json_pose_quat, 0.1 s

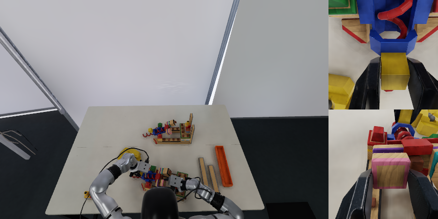R 218 -21 123, 25 85 -46, 97 -22 12, 31. L 293 116 77, -7 -26 -96, -96 29 -1, 23. Camera -64 -9 1015, 67 -3 -74, -4 -100 0
{"right": {"position": [0.218, -0.021, 0.123], "rotation": [0.283, -0.645, -0.558, -0.438], "gripper": 0.031}, "left": {"position": [0.293, 0.116, 0.077], "rotation": [0.104, 0.588, -0.798, 0.084], "gripper": 0.023}}

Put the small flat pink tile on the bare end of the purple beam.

{"right": {"position": [0.217, -0.021, 0.120], "rotation": [0.285, -0.648, -0.558, -0.434], "gripper": 0.019}, "left": {"position": [0.287, 0.120, 0.069], "rotation": [0.109, 0.593, -0.795, 0.070], "gripper": 0.013}}
